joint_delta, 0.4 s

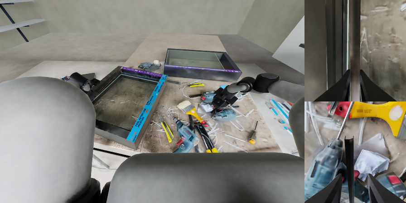R joints -23 73 -23 -107 -26 -24 -69, 491 -325 120, 12 7 -99, 77 62 14, 33. L joints -30 51 -22 -81 18 57 -24, 576 460 89, 39 17 -90, -31 -90 -30, 12. Torso joints 678. Base. Camera 63 61 588, 70 -1 -71, -1 -100 0

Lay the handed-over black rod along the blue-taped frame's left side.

R500500500500500500500501 L517526507470524490510495 B500500500
